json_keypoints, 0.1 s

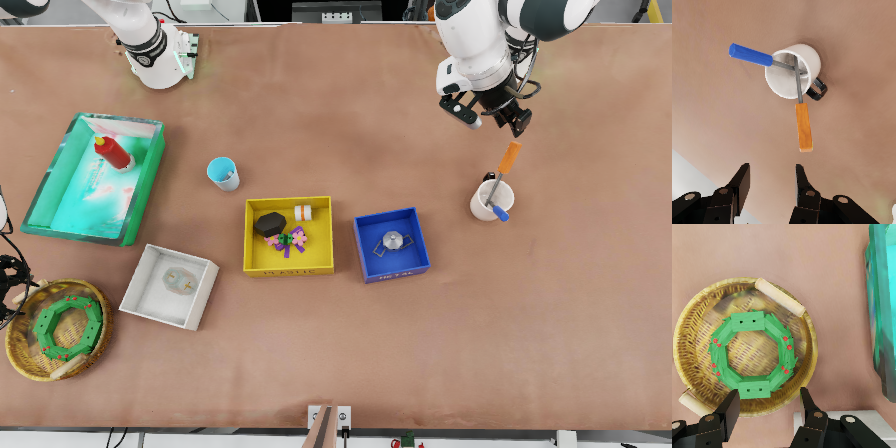R 736 -628 203, 2 -1 -100, -97 26 -2, 56. L 384 391 290, 11 53 -84, -78 -47 -40, 41. Camera 860 33 1039, -32 -1 -95, 0 100 -1
{"right": {"points": [734.0, -627.6, 323.3, 772.5, -638.3, 203.9, 699.1, -618.6, 202.7]}, "left": {"points": [370.0, 327.3, 390.8, 359.8, 376.2, 277.5, 407.8, 405.3, 302.3]}}

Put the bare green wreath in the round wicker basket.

{"right": {"points": [730.3, -627.8, 323.4, 767.0, -636.8, 203.4, 693.4, -618.4, 203.5]}, "left": {"points": [369.9, 327.1, 390.9, 359.5, 375.9, 277.4, 407.9, 405.3, 302.5]}}
